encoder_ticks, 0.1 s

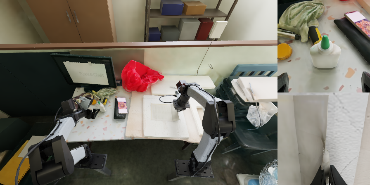R joints 9 107 81 -63 0 5, 343 -257 91, 2 0 -100, 6 -100 0, 8. L joints 25 65 29 -10 36 31, 301 343 124, 76 -29 -59, -35 -94 1, 85. Camera -122 6 814, 65 3 -76, 6 -100 1
2147,3260,2968,1331,2050,2110,8,2331,2786,2375,1931,2453,2401,85

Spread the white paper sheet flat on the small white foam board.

2148,3271,2946,1340,2052,2110,3,2331,2786,2375,1931,2453,2401,86
